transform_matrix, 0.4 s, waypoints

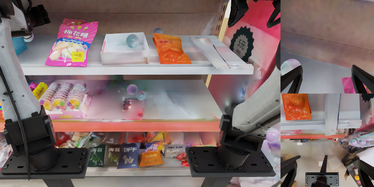R 190 -284 494, 48 1 -88, -1 -100 -2, 98. L 523 432 439, 99 16 -5, 17 -97 17, 80. Camera -249 2 598, 80 -2 -60, -1 -100 1
right matrix: 0.879 -0.013 0.477 0.190 -0.020 -1.000 0.010 -0.284 0.476 -0.018 -0.879 0.494; gripper: 0.098
left matrix: 0.018 0.171 0.985 0.523 0.177 -0.970 0.165 0.432 0.984 0.172 -0.047 0.439; gripper: 0.080

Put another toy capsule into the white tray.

right matrix: 0.879 -0.013 0.477 0.190 -0.020 -1.000 0.010 -0.284 0.477 -0.018 -0.879 0.495
left matrix: 0.055 0.280 0.958 0.580 0.136 -0.953 0.271 0.445 0.989 0.115 -0.090 0.425
